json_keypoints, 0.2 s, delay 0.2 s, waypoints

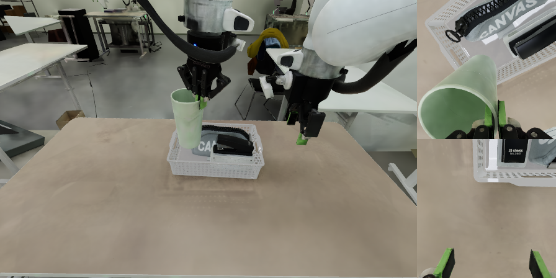R 443 -229 172, 0 0 -100, 100 -5 0, 82. L 467 24 246, 4 7 -100, -52 -85 -8, 5. Camera 26 8 485, 78 -1 -63, 0 -100 2
{"right": {"points": [442.5, -229.6, 292.1, 391.8, -226.4, 172.0, 493.3, -232.0, 172.1]}, "left": {"points": [461.9, 15.7, 365.8, 460.5, 13.5, 245.2, 473.2, 34.6, 247.2]}}

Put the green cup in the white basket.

{"right": {"points": [442.7, -228.5, 292.0, 391.6, -225.5, 172.1, 493.3, -232.2, 171.9]}, "left": {"points": [461.9, 14.7, 313.0, 461.7, 13.9, 192.6, 472.1, 30.9, 194.1]}}
